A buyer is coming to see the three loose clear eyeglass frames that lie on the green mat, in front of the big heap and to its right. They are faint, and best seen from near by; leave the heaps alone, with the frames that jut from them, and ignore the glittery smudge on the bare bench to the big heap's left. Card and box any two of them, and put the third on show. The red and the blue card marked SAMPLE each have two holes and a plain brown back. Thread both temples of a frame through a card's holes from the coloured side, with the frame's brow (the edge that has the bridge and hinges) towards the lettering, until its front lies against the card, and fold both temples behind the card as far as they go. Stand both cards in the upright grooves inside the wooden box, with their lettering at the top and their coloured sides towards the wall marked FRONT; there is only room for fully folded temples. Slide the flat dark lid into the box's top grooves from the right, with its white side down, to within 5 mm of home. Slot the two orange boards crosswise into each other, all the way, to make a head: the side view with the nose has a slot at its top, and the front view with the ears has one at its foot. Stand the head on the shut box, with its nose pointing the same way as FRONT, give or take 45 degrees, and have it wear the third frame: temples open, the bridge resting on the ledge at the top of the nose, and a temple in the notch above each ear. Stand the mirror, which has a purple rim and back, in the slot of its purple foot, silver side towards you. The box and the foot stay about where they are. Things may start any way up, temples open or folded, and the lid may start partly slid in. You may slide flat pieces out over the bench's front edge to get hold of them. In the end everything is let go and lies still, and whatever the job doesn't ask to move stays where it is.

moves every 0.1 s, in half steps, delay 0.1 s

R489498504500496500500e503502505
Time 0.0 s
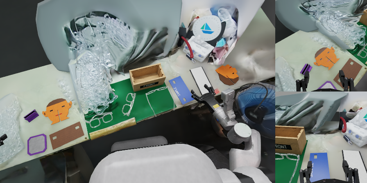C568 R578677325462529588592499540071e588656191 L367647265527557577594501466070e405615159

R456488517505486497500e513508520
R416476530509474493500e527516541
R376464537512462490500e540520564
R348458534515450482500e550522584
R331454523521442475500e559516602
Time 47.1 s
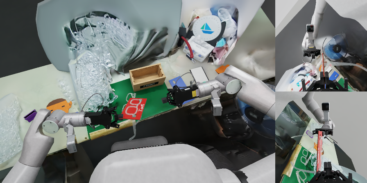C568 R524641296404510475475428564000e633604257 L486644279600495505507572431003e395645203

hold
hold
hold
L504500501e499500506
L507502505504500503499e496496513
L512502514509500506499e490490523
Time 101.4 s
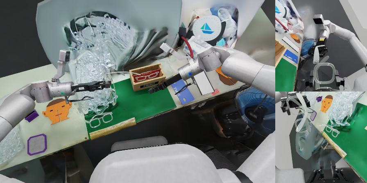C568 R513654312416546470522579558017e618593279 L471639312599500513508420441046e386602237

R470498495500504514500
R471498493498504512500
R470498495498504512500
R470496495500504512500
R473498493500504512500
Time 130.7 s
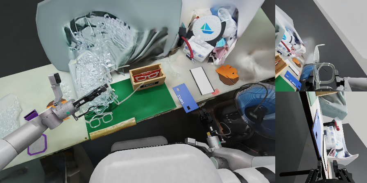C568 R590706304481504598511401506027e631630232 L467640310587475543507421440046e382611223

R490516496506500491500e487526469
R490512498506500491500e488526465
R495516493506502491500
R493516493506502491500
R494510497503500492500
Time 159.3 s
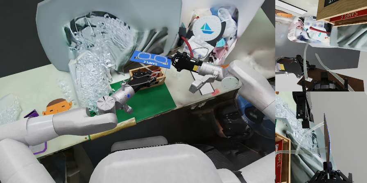C568 R533642348409509541507407536002e632613256 L515647331561530573421517559000e400622257

L531506485
L531504485
L522502488
L522504490
L526504490
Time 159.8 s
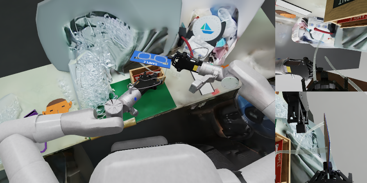C568 R533642348409509541507407536002e632613256 L521648328561530573421517559000e405624261

L530504489
L530504491
L530506491
L530506491
L530504489
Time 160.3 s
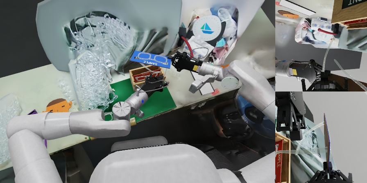C568 R533642348409509541507407536002e632613256 L528649326562530573421517559000e410626265

L524504492
L522506504
L520510514
L521510518
L524510516
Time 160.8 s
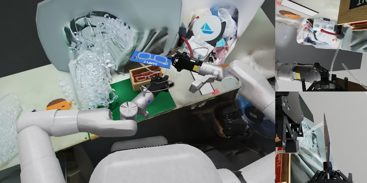C568 R533642348409509541507407536002e632613256 L534650328562530573421517559000e414627267

L504510513
L484510507
L470510507
L471508505
L473504505
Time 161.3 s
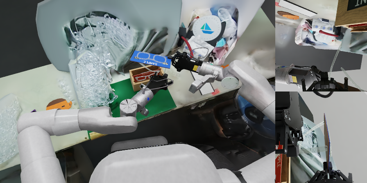C568 R533642348409509541507407536002e632613256 L531652330562530573422518560000e413627267

L470502507
L468498509
L470496509
L472492509
L472488511
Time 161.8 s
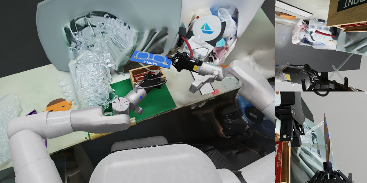C568 R533642348409509541507407536002e632613256 L525652332562531572422518560000e408626263

L471484513
L473484514
L475482514
L477480514
L478478512
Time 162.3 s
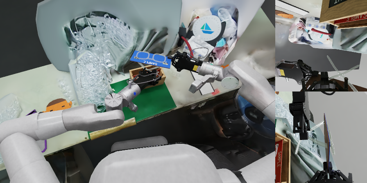C568 R534642348409509541507407536002e632613256 L519649335562531572422518560000e404623261

L481476513
L483474513
L488478510
L490480510
L492480511
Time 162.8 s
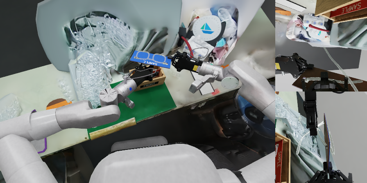C568 R534642348409509541507407536002e632613256 L516644337562531572422518560000e402620259

L493490505
L492502499
L493512491
L494516489
L495512491
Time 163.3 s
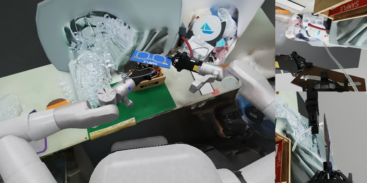C568 R534642348409509541507407536002e632613256 L515644337562530573421517559000e401620259

L493508491
L494506489
L494504489
L494504489
L493504491
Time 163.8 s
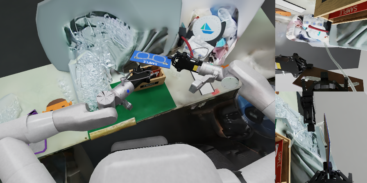C568 R534642348409509541507407536002e632613256 L513645335562530573422518560000e400620257

L492504490
L492504490
L493504491
L493504491
L493504491
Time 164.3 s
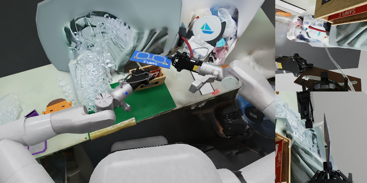C568 R533642348409509541507407536002e632613256 L512646333562530573422518560000e398620255

L493504491
L494504489
L495504493
L497502495
hold
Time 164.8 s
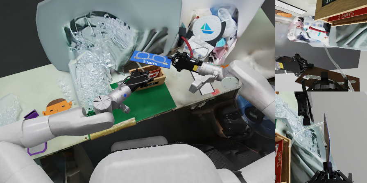C568 R533642348409509541507407536002e632613256 L511647332562530573422518560000e397620253

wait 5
L489504504
L479508506
L470512509
L470514509
L470514511
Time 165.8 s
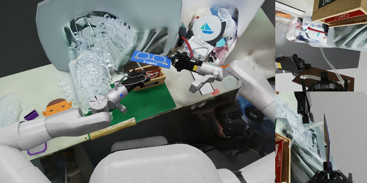C568 R533642348409509541507407536002e632613256 L506648332562530572422518560000e395620250

L470514509
L470512509
L474510508
L480512513
L481516517
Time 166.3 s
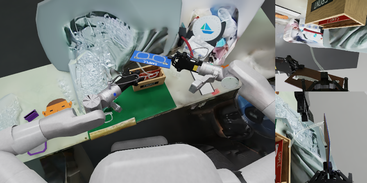C568 R533642348409509541507407536002e632613256 L500651334562530572422518560000e392619247

L480518521
L478518521
L485514516
L502510514
L518508515
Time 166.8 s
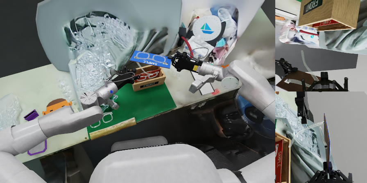C568 R533642348409509541507407536002e632613256 L497654339562530573421517559000e393620247

L526508517
L522506514
L523500506
L529494499
L531490495
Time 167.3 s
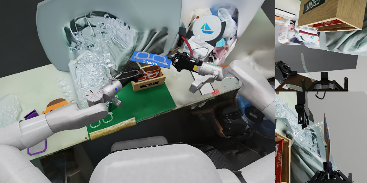C568 R533642348409509541507407536002e632613256 L502655341561531573421518559000e396621251

L523490496
L521488498
L525484498
L531478497
L521484498
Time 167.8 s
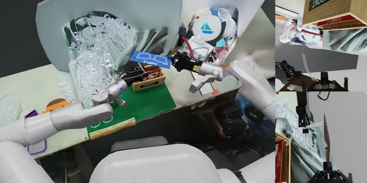C568 R533642348409509541507407536002e632613256 L508652341561531573421518559000e398622255

L518484499
L520480499
L520478499
L520476501
L520474503
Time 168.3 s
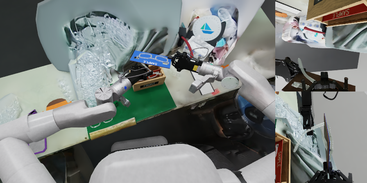C568 R533642348409509541507407536002e632613256 L511649341561531573421518559000e400621257

L516478503
L510480504
L507480505
L504488499
L499504492
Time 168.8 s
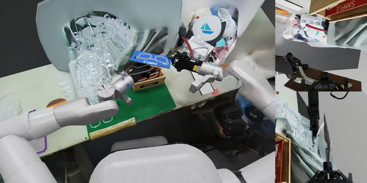C568 R533642348409509541507407536002e632613256 L514644341562530573421518559000e401620259

L496514487
L494516489
L495512491
L495508491
L494504489
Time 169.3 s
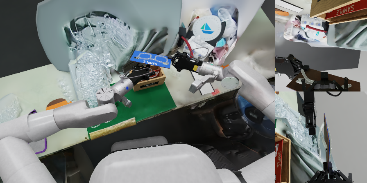C568 R533642348409509541507407536002e632613256 L513647339562530573422518560000e400621257

L492502488
L493502491
L493504493
L493504493
L493502491
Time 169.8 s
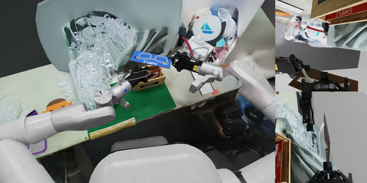C568 R533642348409509541507407536002e632613256 L511647336562530573421518559000e399621255

L495502491
L495502491
L495502491
L493502491
L493502493
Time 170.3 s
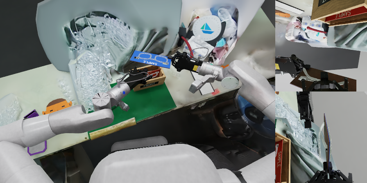C568 R533642348409509541507407536002e632613256 L509647334562530573422518559000e397620254

L493502491
L497502493
L499502496
hold
hold
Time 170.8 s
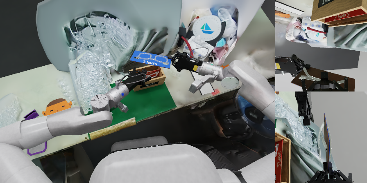C568 R533642348409509541507407536002e632613256 L509648333562530573422518559000e396620253

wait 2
L502500498e502498502
L511502498500506502500e503498505
L519502495501514506500e505496509
L528502493503520509500e506494511
L534504490505524509500e509492516
L537512484504530511500e511490518
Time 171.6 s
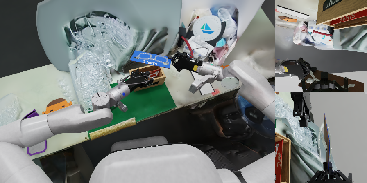C568 R533642348409509541507407536002e632613256 L514649331570533564430513570000e397619254

L536520480502534514500e513488520
L532526477499534518500e514486523
L527530472497536520500e516484523
L520536467494538521500e516482523
L508540465492538523500e518480523
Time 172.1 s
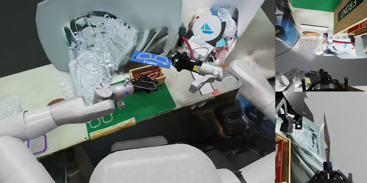C568 R533642348409509541507407536002e632613256 L522657322581546537455506589000e401616259

L498542463488536524500e518478523
L486542465483534526500e520478524
L476538465481532525500e520478524
L469530466479528525500e521476522
L463524467479524527500e521476522
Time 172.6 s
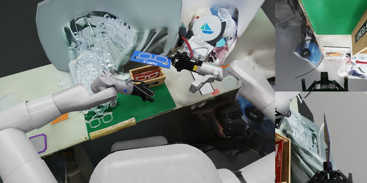C568 R533642348409509541507407536002e632613256 L517668311574567503483515597000e405611264

L460516471477520524500e519476520
L460508473476516522500e519478518
L459500477476514520500e518478515
L463494479478510519500e516480513
L468490484481506515500e514480511
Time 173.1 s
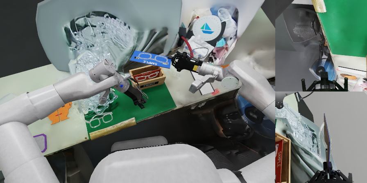C568 R533642348409509541507407536002e632613256 L506670303559578477493534594000e409606268

L476488488483504513500e512482510
L479488492486502510500e511486508
L487490494491502507500e509490506
L492494499495502505500e505494505
L498496500e504496503
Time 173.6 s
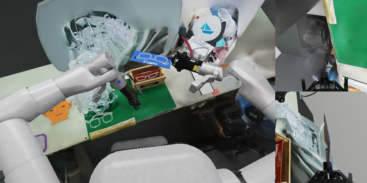C568 R533642348409509541507407536002e632613256 L502668300552579466492543590000e411603270

hold
hold
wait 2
R522518492489500502499
R545538484479502504499
R562554484475504502499
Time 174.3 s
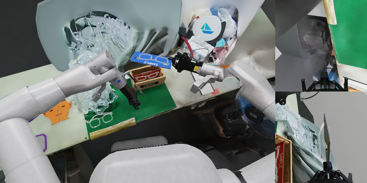C568 R537644346409510540509410543002e633612255 L502667300551579466493543590000e411603270

R540536491486502500499
R540532491486502502499
R549538484479502504499
R564554483475504504499
R540534491484504501499
